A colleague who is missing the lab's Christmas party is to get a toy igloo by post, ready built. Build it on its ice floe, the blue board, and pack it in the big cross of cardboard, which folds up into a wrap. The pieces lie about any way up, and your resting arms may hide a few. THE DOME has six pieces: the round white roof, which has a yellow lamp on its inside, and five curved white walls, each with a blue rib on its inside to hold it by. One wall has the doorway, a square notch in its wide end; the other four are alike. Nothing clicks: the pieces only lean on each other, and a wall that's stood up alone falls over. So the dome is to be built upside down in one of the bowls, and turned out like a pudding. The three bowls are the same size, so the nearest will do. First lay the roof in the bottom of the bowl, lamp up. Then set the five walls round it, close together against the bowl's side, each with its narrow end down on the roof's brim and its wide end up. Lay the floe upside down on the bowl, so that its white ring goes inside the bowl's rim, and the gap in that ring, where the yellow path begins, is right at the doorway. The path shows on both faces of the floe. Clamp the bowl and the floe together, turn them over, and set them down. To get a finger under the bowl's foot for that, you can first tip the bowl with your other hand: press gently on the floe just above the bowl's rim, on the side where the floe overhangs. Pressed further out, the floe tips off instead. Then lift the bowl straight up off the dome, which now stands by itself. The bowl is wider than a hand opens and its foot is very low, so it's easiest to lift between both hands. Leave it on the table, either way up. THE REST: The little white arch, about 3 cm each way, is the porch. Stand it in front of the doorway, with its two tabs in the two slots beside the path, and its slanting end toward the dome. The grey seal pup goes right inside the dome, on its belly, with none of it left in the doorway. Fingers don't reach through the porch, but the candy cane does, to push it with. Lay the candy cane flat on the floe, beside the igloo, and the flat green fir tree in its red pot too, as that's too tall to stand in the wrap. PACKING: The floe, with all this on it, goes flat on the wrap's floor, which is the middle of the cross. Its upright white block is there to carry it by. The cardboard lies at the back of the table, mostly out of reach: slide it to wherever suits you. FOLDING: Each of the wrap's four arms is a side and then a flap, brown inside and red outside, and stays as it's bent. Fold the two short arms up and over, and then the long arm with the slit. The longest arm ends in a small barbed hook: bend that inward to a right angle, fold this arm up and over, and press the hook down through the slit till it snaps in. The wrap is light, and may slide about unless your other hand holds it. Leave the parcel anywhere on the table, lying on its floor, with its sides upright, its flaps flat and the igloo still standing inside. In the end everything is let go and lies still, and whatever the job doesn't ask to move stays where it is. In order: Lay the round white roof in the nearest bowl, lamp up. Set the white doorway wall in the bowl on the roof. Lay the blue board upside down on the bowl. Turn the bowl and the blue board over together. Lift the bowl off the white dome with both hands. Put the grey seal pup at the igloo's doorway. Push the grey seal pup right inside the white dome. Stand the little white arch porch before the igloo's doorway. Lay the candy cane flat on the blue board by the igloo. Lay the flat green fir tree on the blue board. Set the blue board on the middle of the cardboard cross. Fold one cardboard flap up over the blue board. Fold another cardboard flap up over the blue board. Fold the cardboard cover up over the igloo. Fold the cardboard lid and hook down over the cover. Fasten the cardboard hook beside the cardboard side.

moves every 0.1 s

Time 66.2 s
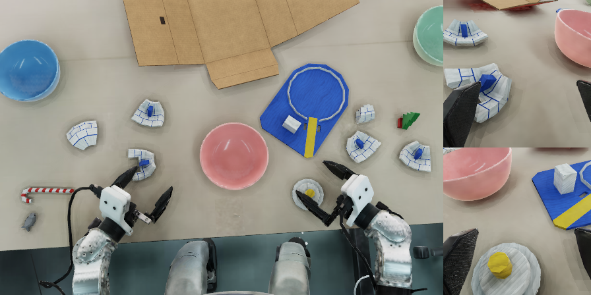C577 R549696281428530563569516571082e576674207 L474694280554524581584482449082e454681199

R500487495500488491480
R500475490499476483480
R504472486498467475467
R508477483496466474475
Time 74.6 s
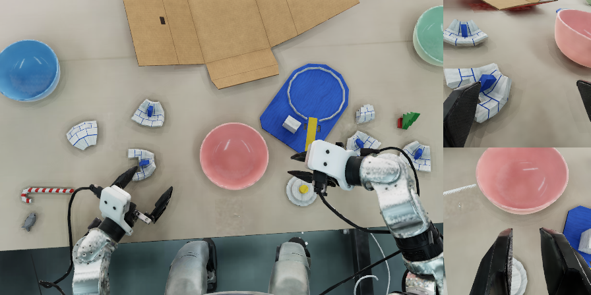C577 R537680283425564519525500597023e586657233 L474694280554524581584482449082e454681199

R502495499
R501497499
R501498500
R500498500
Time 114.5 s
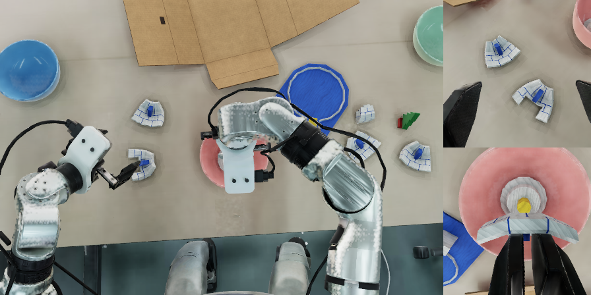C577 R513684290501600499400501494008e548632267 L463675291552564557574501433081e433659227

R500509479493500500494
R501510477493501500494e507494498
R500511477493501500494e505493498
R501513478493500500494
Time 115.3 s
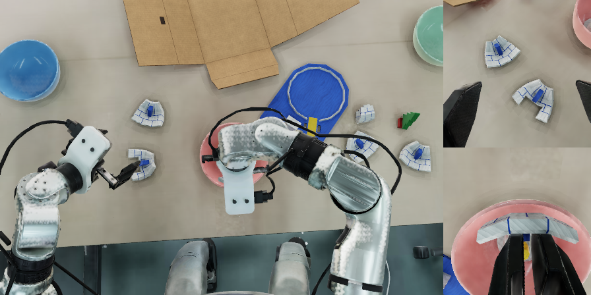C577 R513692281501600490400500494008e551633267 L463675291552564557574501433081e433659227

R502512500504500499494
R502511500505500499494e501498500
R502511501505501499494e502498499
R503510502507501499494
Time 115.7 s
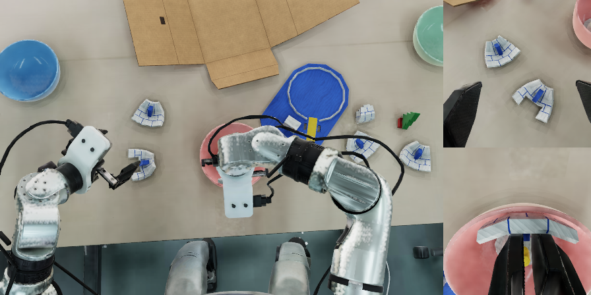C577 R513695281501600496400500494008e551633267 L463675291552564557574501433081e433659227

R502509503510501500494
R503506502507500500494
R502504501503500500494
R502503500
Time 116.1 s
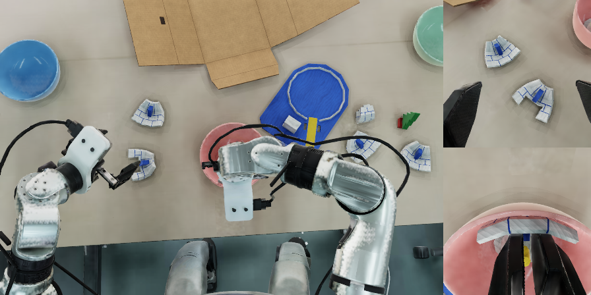C577 R513697282500600504400500493008e552632266 L463675291552564557574501433081e433659227

R502503499500501499514
R503503499500501499514
R503503499500501499510
R502502498
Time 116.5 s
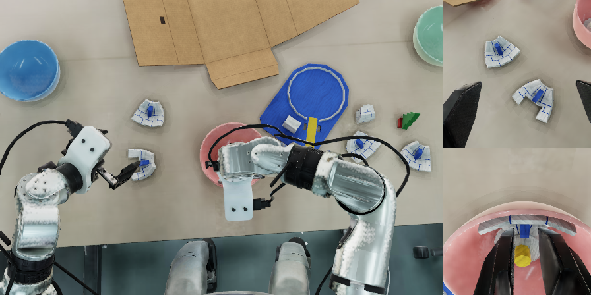C577 R513697282500600504400500494020e552632266 L463675291552564557574501433081e433659227

R502502499
R502502498
R502502498
R502502498
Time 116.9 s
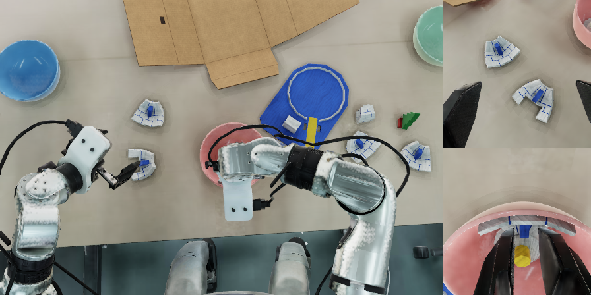C577 R512697282500600504400500494020e552632266 L463675291552564557574501433081e433659227

R502502499
R502502499
R502502499
R502502499
R502502499
R502502499
R502502499
R502501499
R502501499
R502501499
hold
R502501500
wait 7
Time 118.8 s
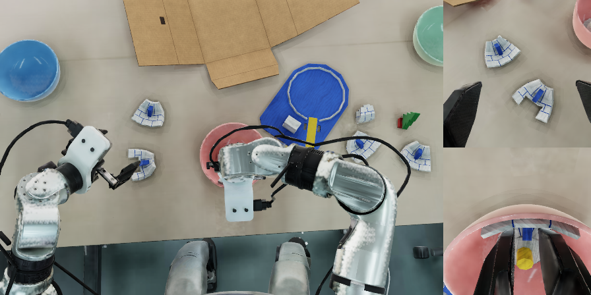C577 R513697282501600504400501495020e553632266 L463675291552564557574501433081e433658227

R500493500 L495493521512502511492
R500486500 L490485542525503523492
R498474499 L491478553533506532487
R495465496 L495476551535508535491
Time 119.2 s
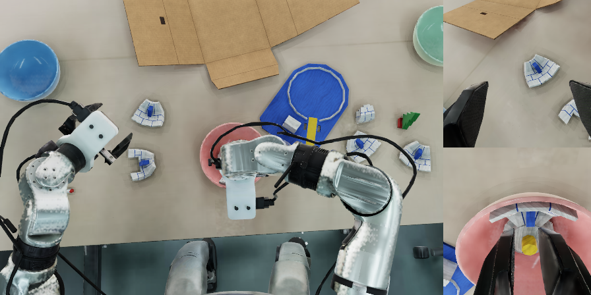C577 R514692283502600506400503495020e554630266 L460670305538557572565539435068e434657232

R500464499496507506500 L504475544534513537487
R504465502494514509500 L511475538533516539490
R512473509490528515500 L522478530531520540487
R517478515488538519500 L529482524529522541491
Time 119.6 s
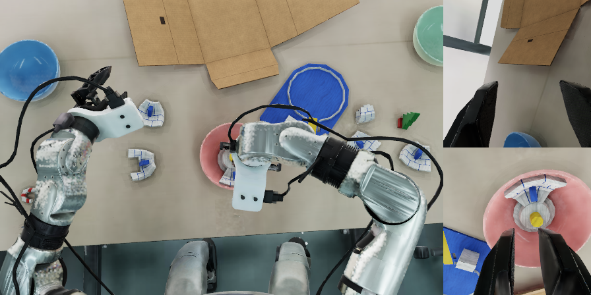C577 R519682285493600499402493518020e560626263 L464661318530542585523584450051e436654238

R523484520487544522500 L535490516525525542487
R524487522488545522500 L537497511523526542491
R527487524489546523500 L536509504518528543488
R529486525489547523500 L535517499515529544491
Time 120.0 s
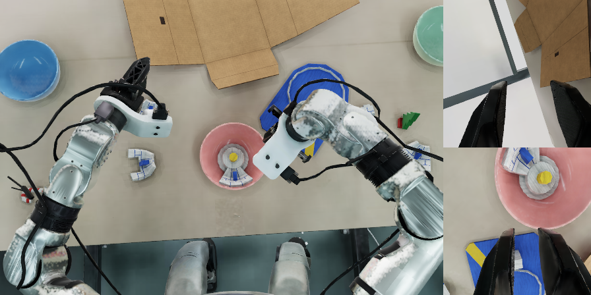C577 R530679293468595496431480570020e571628258 L475661322538539584463590475035e438651243

R533484526490547523500 L527527494510530544491
R536482527491547523500 L520535490507530545494
R541480526492547523500 L507542488502527544500
R545479526493547524500 L498544486499525543500
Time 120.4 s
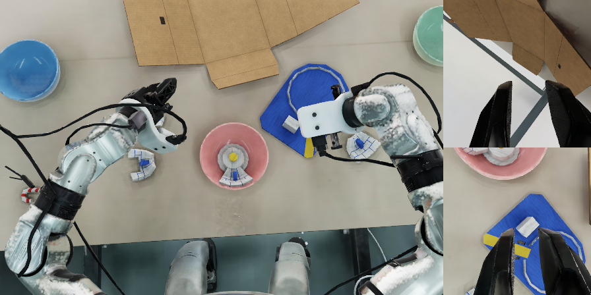C577 R545674302448585509487481597020e578629252 L481672319541556572418558502028e440647247

R548478524494547524500 L487541487495520539500
R550477523496546523500 L480537487494517536500
R548480519497542521500 L474530488493513531500
R545483516498538520500 L472525489493510528500
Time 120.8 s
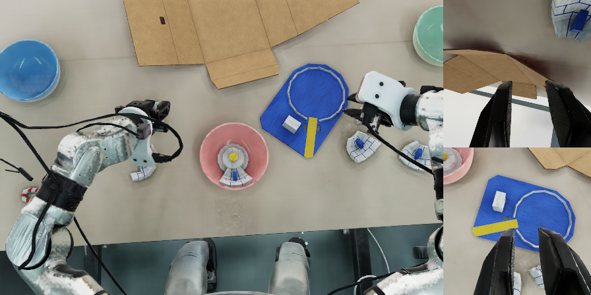C577 R562669309442574534542492590020e582630248 L474684314527576559404521518028e442643249

R538488512499531517500 L471519491494508524500
R534492510501527514500 L471516492494506523500
R520494506501516509500 L481508496496504514500
R509495504502508505500 L490502500498501507500
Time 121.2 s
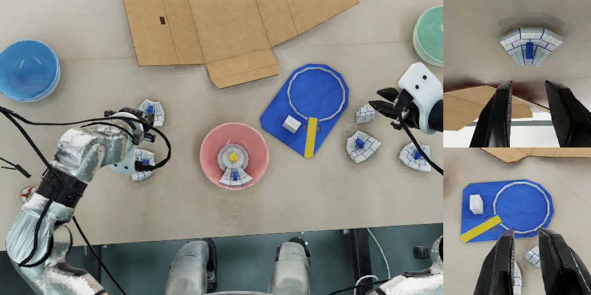C577 R572667312444567548566500575020e583630246 L465689311513585551403500524028e443641250

R502495503502503503500 L499499502
R500496503502501502500 L501497502
R499496502 L500496503
R500497502 L500496503
R499497502 L500496503
R499497502 L500495503
R499497502 L500496503
R499497502 L501496503
R499497502 L500495503
R499497502 L501495503
R499497502 L501495503
R499497502 L501495503
R499498502 L501495503
R499497502 L501495503
R499497502 L501495503
R499498501 L501495503
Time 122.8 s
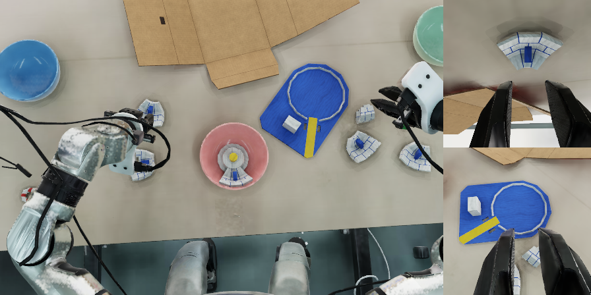C577 R573667312444567550567500575020e583630246 L465690311512586550403500524028e443641250

R499498502 L501495503
R499497502 L501497502
R499498501 L500498502
R499498502 L500498502
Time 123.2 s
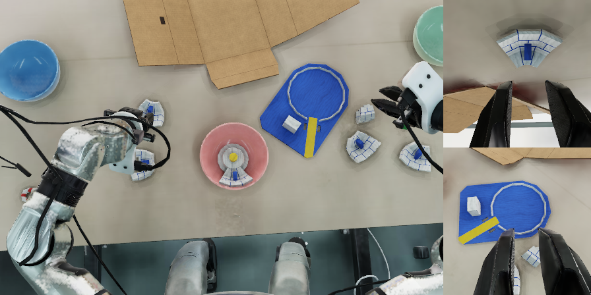C577 R573667312444567550567500574020e583630246 L465689311512585550403500524028e443641251

R498498501 L501498501
R499498501 L501498502
R499498501 L501498502
R500497502 L500498502
R500497502 L501497501
